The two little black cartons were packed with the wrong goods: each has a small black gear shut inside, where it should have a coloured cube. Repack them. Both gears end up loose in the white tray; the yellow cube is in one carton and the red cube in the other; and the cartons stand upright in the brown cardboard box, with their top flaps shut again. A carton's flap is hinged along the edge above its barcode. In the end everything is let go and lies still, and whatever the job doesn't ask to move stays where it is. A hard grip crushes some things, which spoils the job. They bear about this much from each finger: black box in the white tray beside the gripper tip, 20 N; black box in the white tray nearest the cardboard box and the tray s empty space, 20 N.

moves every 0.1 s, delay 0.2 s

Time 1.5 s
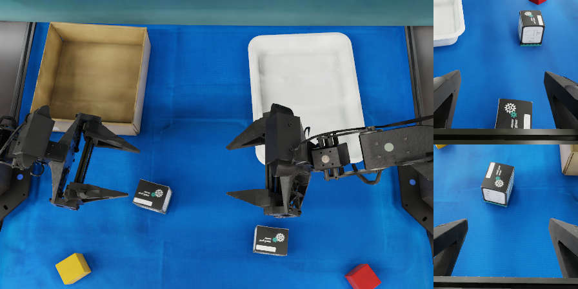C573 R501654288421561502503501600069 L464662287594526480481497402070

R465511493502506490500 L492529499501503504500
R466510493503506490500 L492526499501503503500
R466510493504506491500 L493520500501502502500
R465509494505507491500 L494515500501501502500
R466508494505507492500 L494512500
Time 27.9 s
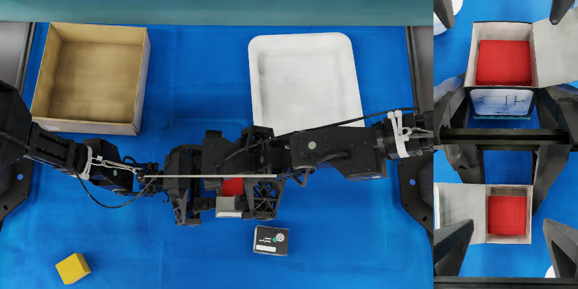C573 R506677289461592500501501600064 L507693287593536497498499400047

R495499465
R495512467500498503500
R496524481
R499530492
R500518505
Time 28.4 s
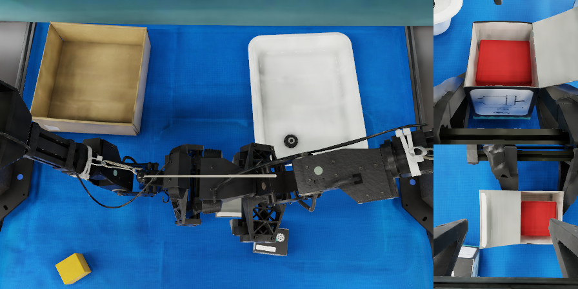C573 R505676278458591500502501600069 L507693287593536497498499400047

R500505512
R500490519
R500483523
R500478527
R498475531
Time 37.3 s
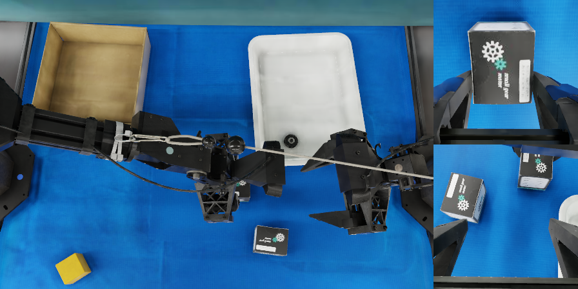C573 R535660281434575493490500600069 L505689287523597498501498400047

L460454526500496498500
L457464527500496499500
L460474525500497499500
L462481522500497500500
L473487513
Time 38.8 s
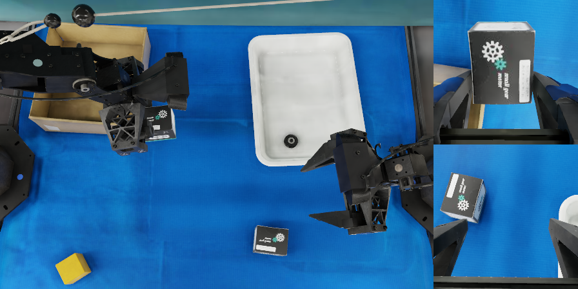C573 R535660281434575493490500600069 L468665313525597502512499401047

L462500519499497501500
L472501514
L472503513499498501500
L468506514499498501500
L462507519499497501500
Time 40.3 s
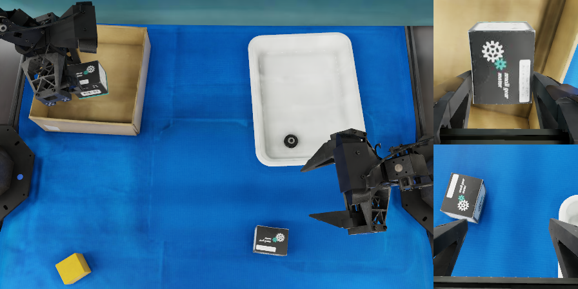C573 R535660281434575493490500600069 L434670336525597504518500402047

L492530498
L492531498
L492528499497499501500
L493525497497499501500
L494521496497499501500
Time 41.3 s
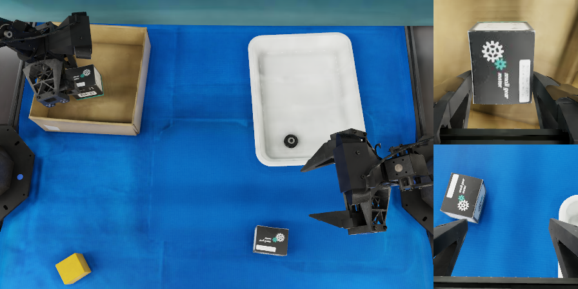C573 R535660281434575493490500600069 L428684341525597505519500402047

L496516493497500502500
L496513493497500502500
L497510493497500501500
L497508493497500501500
L497508492497500501500
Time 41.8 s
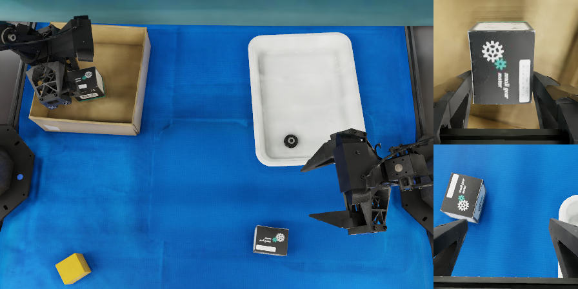C573 R535660281434575493490500600069 L428686341525597505520500402047

L496508492497500502500
L496508493497500502500
L498506494
L499503496
L499502497
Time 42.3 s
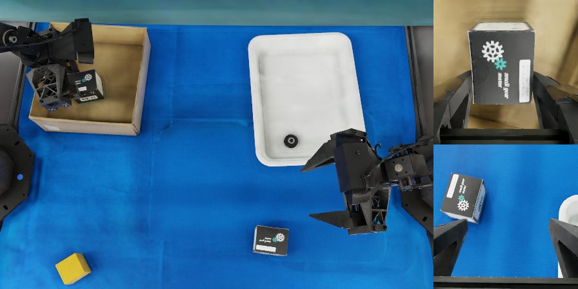C573 R535660281434575493490500600069 L427688340524597504520499402047

L500501498
hold
hold
hold
R500504493495498506500 L500500500500500500523
R501509487491496512500 L500500500500500500523
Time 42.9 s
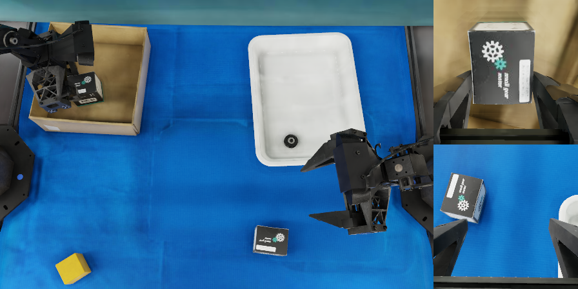C573 R535660281434575493490500600070 L427689339524597503520498402047

R502515481491498517500 L500500500500500500515
R502519478491502519500
R501519475494502516500 L498489500
R503515483498502510500 L498489500
R503517488499506508500 L498479501
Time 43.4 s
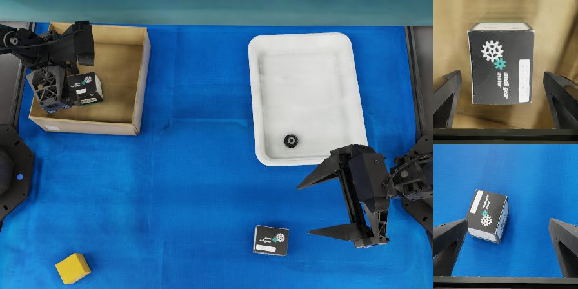C573 R534664273420558483485508598070 L427688339524597502520497402069

R503518491500507507500 L498468504
R503518489501506507500 L497457505503500498500
R503515492502505506500 L495457506503499498500
R502514495502505505500 L507465497503500497500
R502513496502505504500 L520472488503502497500
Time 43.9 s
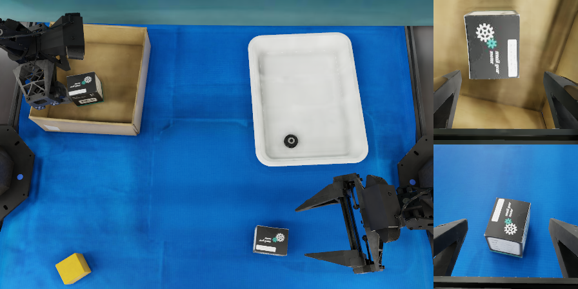C573 R534669265412545487489508599070 L425679337523597501519496402069

R503513497503505503500 L529475482504504496500
R503512496503504503500 L533480479504505495500
R502509496502504503500 L534485479505504495500
R500507496501504503500 L536488479505504495500
R500505498501503502500 L527490487504504496500
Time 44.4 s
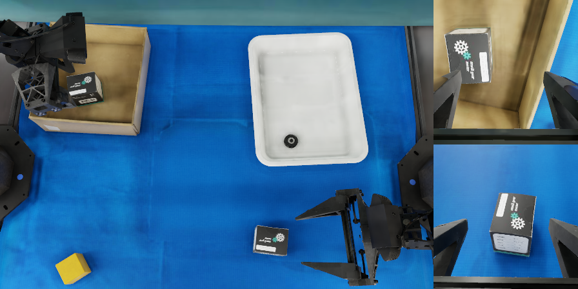C573 R534674262409540494496505600070 L433670329526596502517497401069

R500504499501503502500 L527490486504504495500
R500505500502505502500 L530492485504502495500
R499506499502505502500 L536493478504504495500
R500504499501503501500 L528493485503504496500
R500504501501503501500 L528493485503503496500
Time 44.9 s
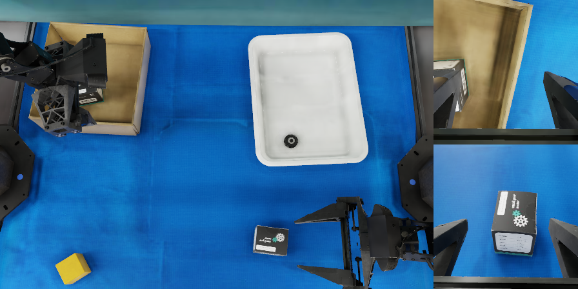C573 R534677261407538501502503600070 L444668320530595504513500401069

R500504501501504501500 L531494484503502495500
R500505499502504502500 L538493478504504494500
R501503499501503501500 L529493484503504495500
R501503500501502501500 L529494484503504495500
R500503501501503501500 L532495483503503495500
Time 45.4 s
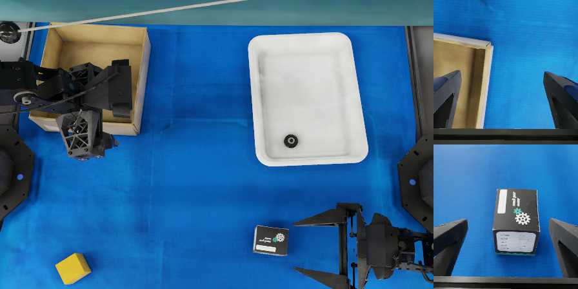C573 R533679260407536507508502600070 L457668309534594505507503400069

R500504501502503501500 L538494477504504494500
R501502500 L530493483503504495500
R502501501 L530493484503504495500
R502500502 L533494483503503495500
R502500502 L539494476503504494500
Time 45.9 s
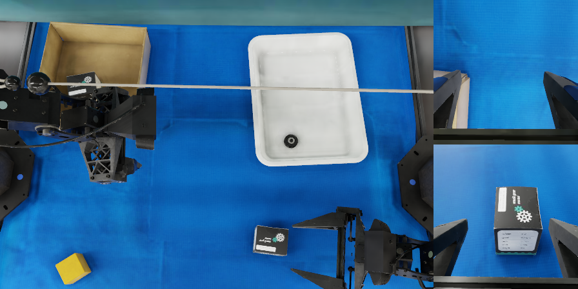C573 R533680260407535511512501599070 L466668301538592506504505400069

R502500502 L530494481502504495500
R502500502 L530494483502503494500
L534493482503503494500
R502501502 L539494476503504493500
L529493481502504494500
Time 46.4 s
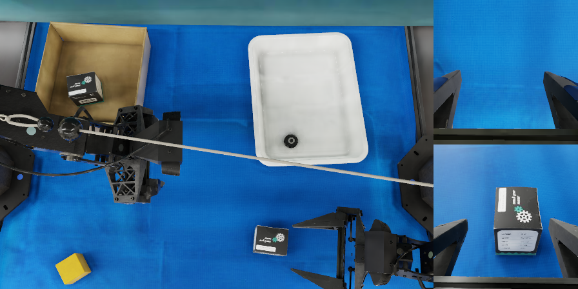C573 R533680260407535511512501599070 L478670292541591508502508400069

L530493482502503494500
L534493481502503494500
L539493476503504494500
L530492480502504494500
L530492481502503494500
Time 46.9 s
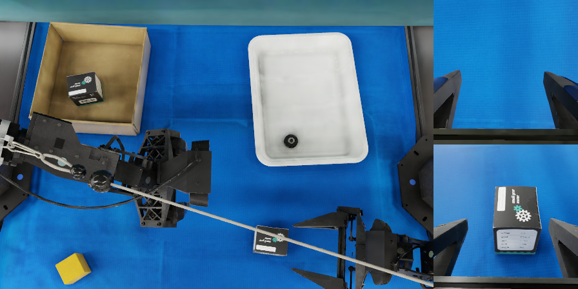C573 R533680260407535511512501599070 L489671284545589508498510401069

L534492480502503493500
L539493477502504493500
L530491481502504494500
L530491481502503494500
L535492479502503494500
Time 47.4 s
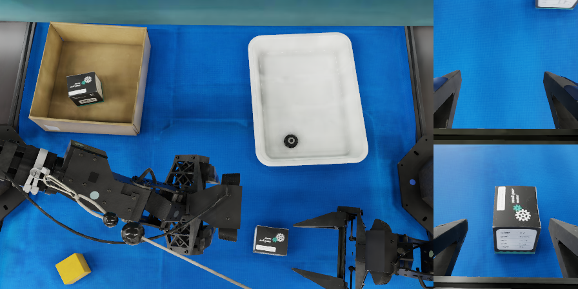C573 R533680260407535511512501599070 L500673275549587509494514401069

L537493477502504493500
L529491482501503494500
L526491485501503494500
L525490489501502494500
L524491489500502495500
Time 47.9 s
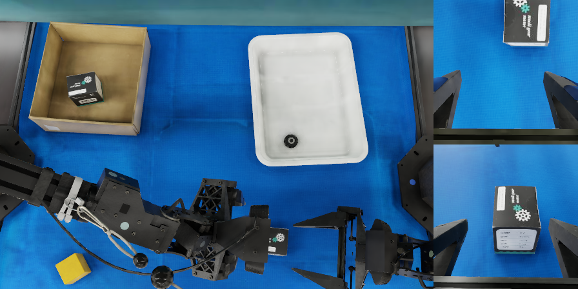C573 R533680260407535511512501599070 L511675266552585509490517402069

L521489490500502495500
L518489491500502495500
L516488493501502495500
L515487494501501495500
L514486495500501495500
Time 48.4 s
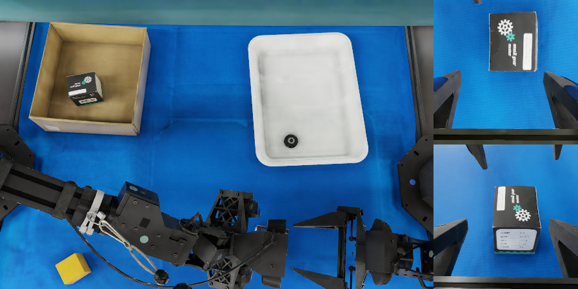C573 R533680260407535511512501599070 L518678262554584509488518402069

L514486495500501495500
L514486495500501495500
L511486496500501495500
L509485498499501496500
L508483498499501496500
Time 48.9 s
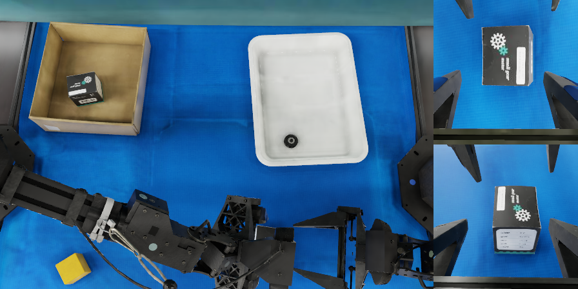C573 R533680260407535511512501599070 L520679261555583509488519403069

L508483499499501496500
L508484500500501496500
L508483500500501495500
L506485500500501496500
L504488500
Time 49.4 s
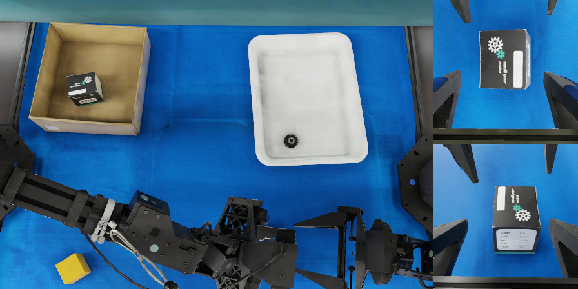C573 R533680260407535511512501599070 L521678260556583509487519403069

L503490500
L502491499
L501493500
L500496501
L500498500
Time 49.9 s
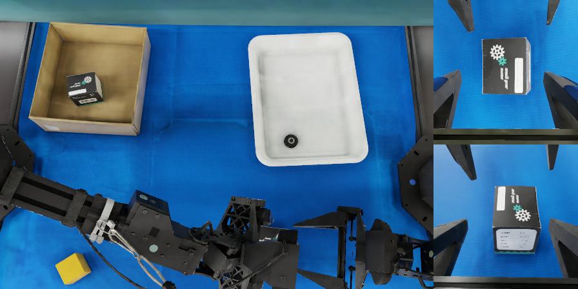C573 R533680260407535511512501599070 L522676260557581508487519403069

hold
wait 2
R491509505 L500503501
R483520510 L500504502
R478529513 L500507502
R477530510 L500508503
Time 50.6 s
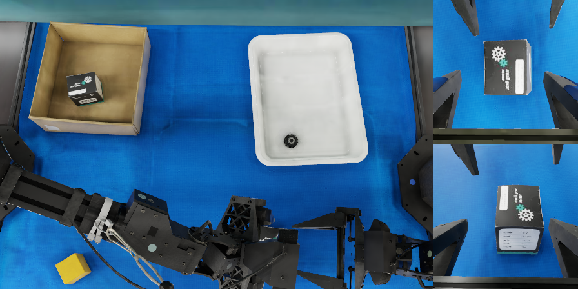C573 R532682260407535510511501599070 L522675260558581508487519403069

R481525504 L500510504
R485519502 L499513505
R489513501 L499515505
R491510502 L498517504500498503500
R494506503500501501495 L497520505500498503500
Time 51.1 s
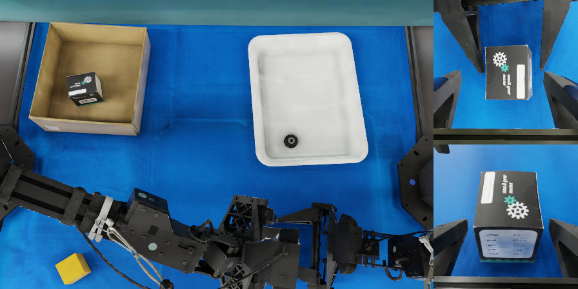C573 R525693263407535510511500599070 L524674260560580507487519403069

R496503502499502501495 L497522505500498503500
R498501502500501500492 L497534504501499503500
R498501502500501500492 L496546503501499504500
R498501502500501500492 L495550502501499504500
R498501502500501500492 L494547502501500504500
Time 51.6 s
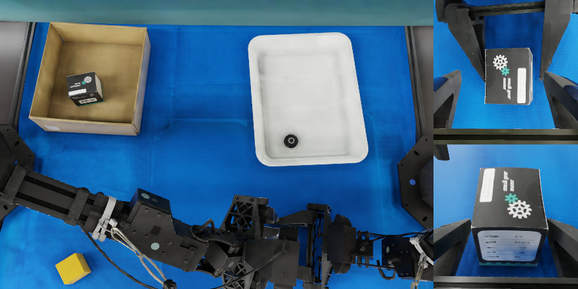C573 R523694263407535510511501599062 L524677260561579507488518402069

R498501502500501500492 L494536501501500504500
R499501502500501500492 L493525500501500504500
R500501501500501500492 L493519497501500504500
R500500500500500500492 L493516495501500503500
R501500500500500500493 L493516495501499503500
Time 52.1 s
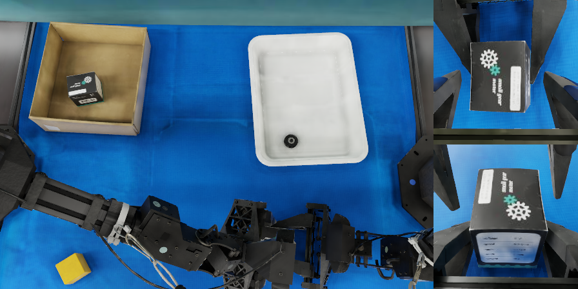C573 R523694264407535511512501599048 L525686260560579508488518402069

R500500500500500500495 L493515494501500503500
R500500500500500500495 L493513497501500504500
R501500500500500500506 L494510499501500504500
L495507498501500503500
L496503498
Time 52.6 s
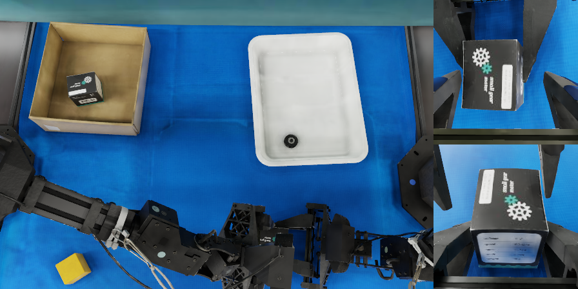C573 R523694264407534511512501599047 L524687259560580508489519402069

L497499495
L497495494
L498490490
L498487487
L498486483
